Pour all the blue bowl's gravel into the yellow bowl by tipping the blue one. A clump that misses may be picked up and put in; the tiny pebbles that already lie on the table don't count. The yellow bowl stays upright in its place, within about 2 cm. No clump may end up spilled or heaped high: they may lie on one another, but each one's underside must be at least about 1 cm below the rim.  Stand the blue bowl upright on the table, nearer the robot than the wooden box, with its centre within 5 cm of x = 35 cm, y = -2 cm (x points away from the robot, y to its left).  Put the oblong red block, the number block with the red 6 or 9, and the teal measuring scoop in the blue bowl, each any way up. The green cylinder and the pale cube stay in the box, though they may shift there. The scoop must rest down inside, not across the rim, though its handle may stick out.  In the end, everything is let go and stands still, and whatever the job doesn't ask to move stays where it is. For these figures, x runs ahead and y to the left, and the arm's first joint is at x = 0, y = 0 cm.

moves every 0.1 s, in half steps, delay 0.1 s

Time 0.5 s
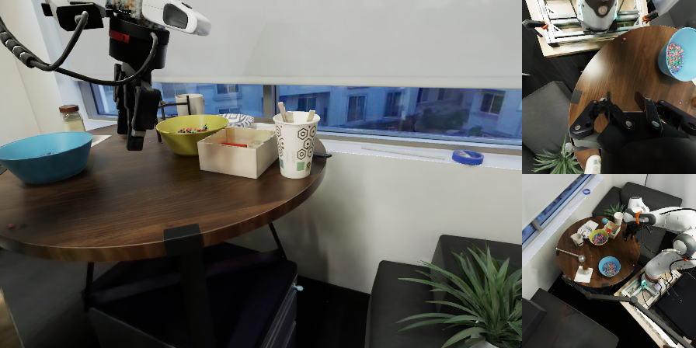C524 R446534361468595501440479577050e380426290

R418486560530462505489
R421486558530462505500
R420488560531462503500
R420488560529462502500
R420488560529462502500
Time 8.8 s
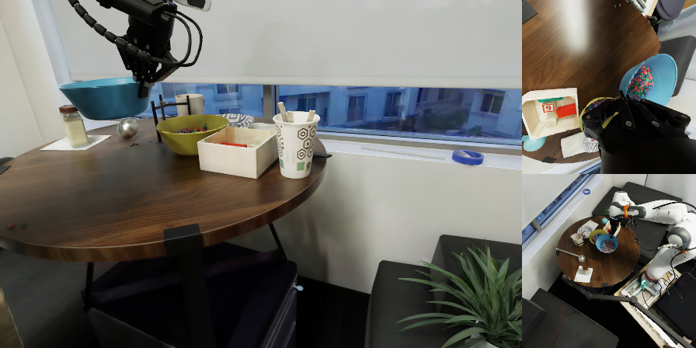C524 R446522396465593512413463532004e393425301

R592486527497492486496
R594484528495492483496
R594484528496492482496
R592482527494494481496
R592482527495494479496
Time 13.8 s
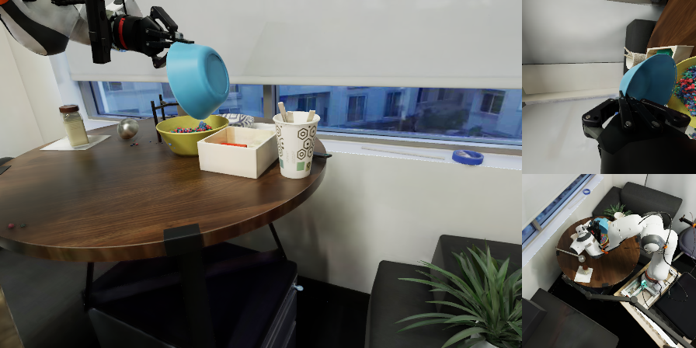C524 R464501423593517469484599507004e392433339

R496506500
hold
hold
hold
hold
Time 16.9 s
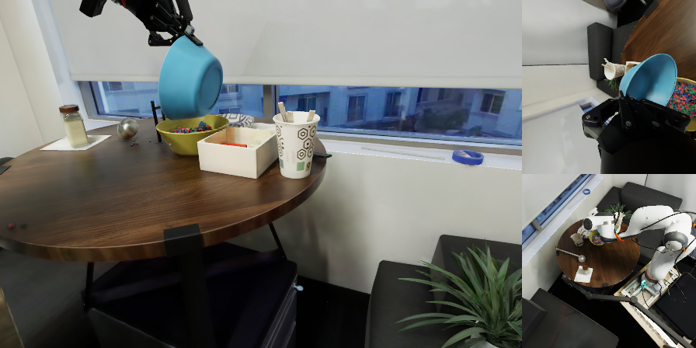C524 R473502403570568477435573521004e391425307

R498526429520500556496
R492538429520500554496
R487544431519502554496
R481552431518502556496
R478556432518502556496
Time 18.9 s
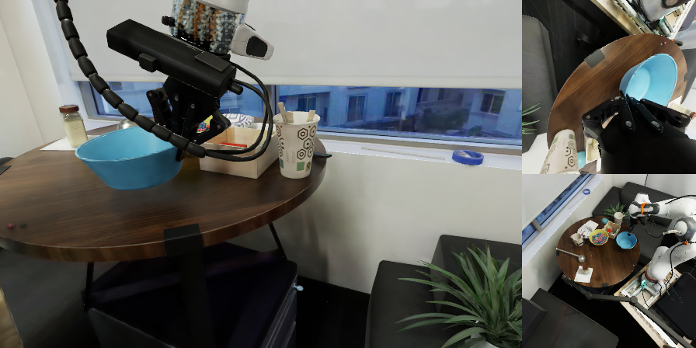C524 R468543357463592513412461527004e402427289

R505536510498502510496
R505530510498504510496
R507522511499504508496
R509520512498504506496
R510518514499504504496
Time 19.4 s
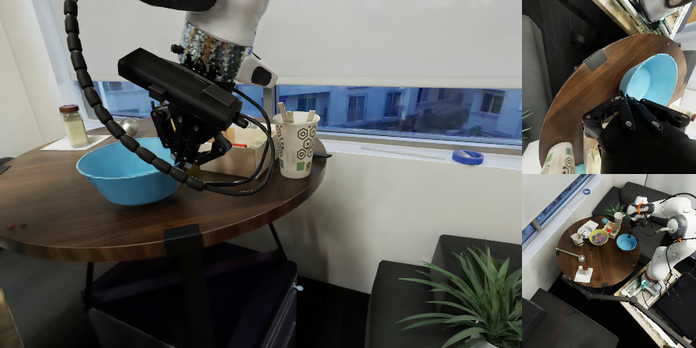C524 R467549356460590513413457526004e404427296

R507518515
R507520515499504504496
R506514513499504504496
R506510513497504503496
R504506512497504503496
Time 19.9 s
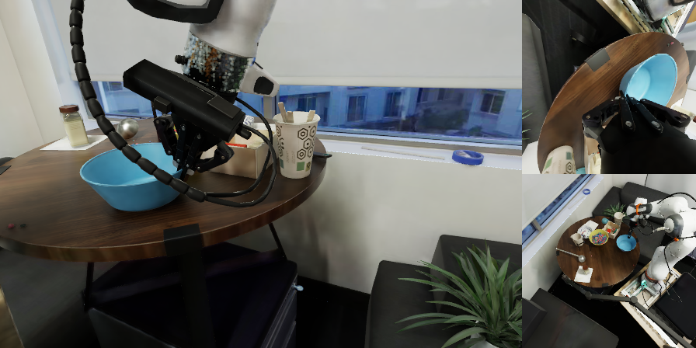C524 R468551357459590513413457526004e405427299

R503504514499504504496
R505502515499504504537
R506502513499504504537
R507502511497504503535
R506500507497502501526
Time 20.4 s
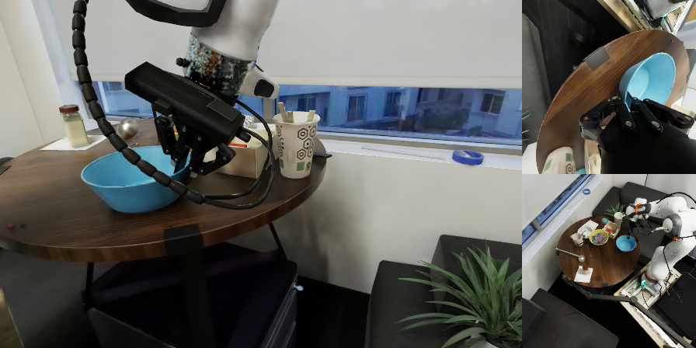C524 R468552358459590514414456527023e406427300

R504500501497500501517
R501498498497500501509
R497498497
R494496498
R494496498
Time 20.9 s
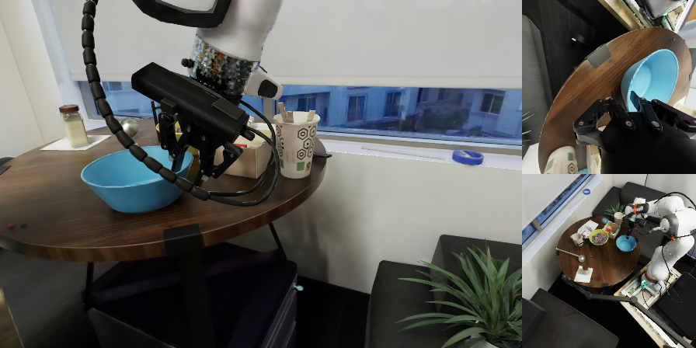C524 R469552358459590513414457528041e406427303

R496496499
R498496499
hold
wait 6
R513464494
R529430490
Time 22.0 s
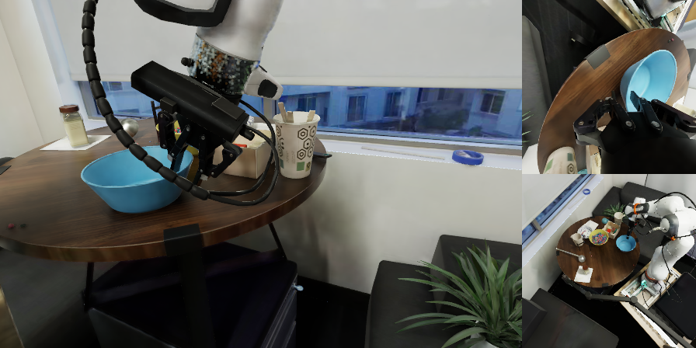C524 R469551358458590513415456528041e406427302

R544408503497504490507
R552398521492506480507
R541414545487508472506
R530432564483508466500
R522452574481508463500
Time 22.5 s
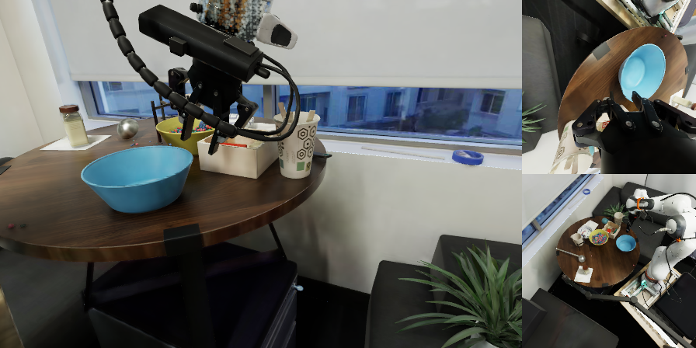C524 R477535363467594512412465532048e404427296

R527464578481510459500
R532476582481510459500
R535482583482510457500
R537490586482510457500
R540500587482510457500
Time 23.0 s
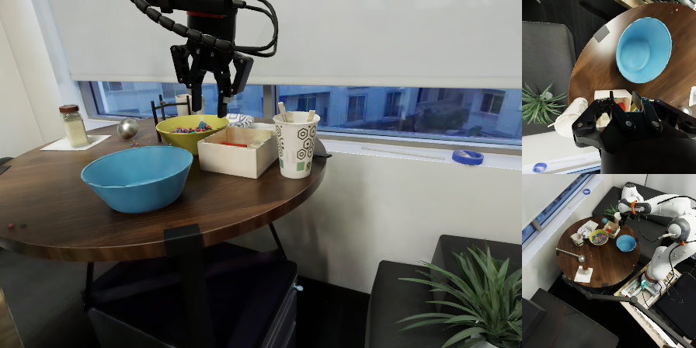C524 R480527378491599504408490539048e401426298

R543512592481510459500
R544520595480510461500
R537522573483506470500
R537538561486504476500
R538550548489504479500
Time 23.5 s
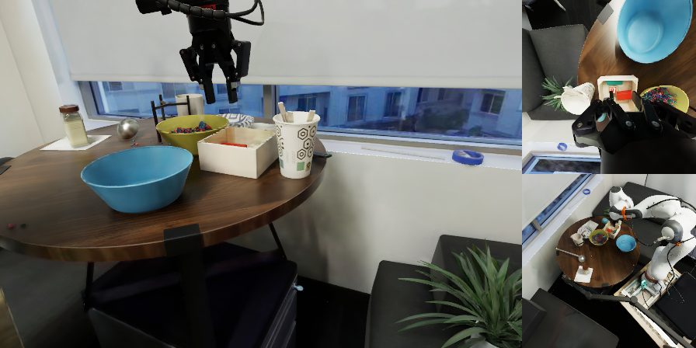C524 R484527391509599495411511544048e401426308

R536554541490504479500
R527544531493502485500
R521542525494500487500
R518538520497498490500
R515536516496498492500
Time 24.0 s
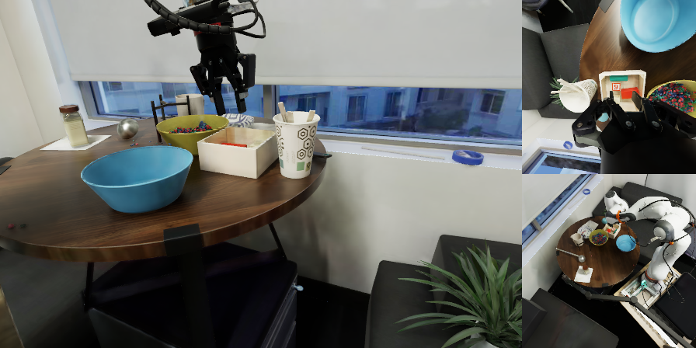C524 R487534395515598491413518546048e402427315

R514536514498498493500
R513538511498498495500
R514538509
R512540507
R512538507
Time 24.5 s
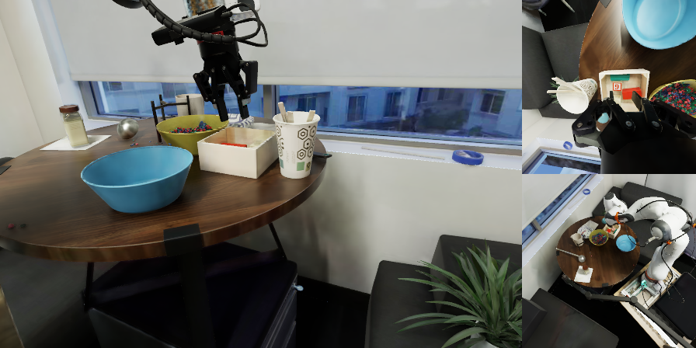C524 R488537395516598490413519545048e403428318

R510534508
R507528509
R505524508
R504522508
R504522508
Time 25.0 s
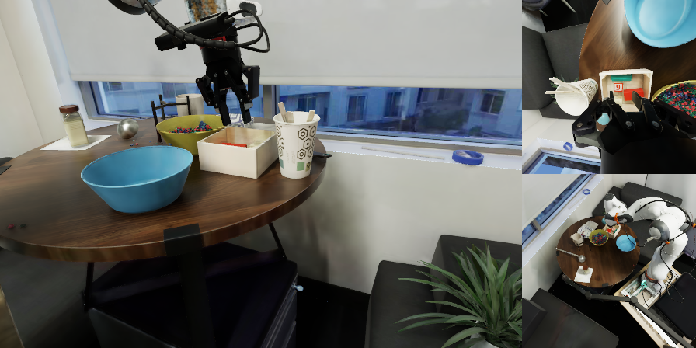C524 R489538395517598490413520545048e403428320

R504522508
R502520507
R502514505
R500506504
hold
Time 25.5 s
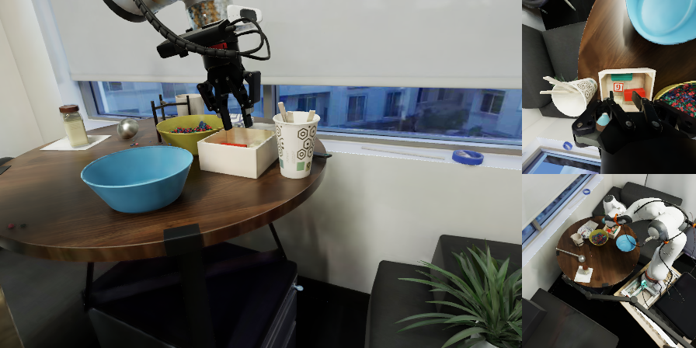C524 R490541396518598490413520544048e404428321

hold
R497496501
R497496501
R500496500
R500496500
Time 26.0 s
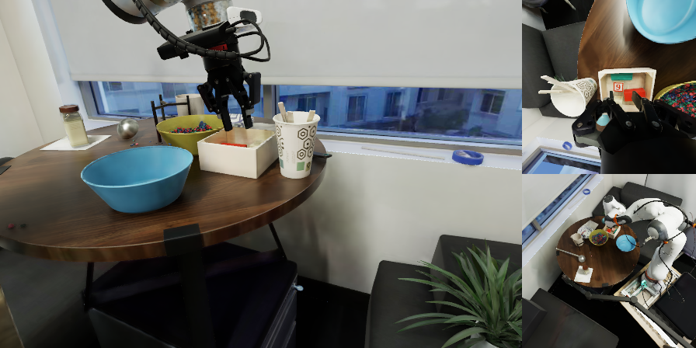C524 R490541396518598490413521544048e404428321

R500496500
R500496500
R497496501
R497496501
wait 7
R502512494500490500500
R503524491500480500500
R509540488500474500500
R511552487500470500500
R514560490501478498500
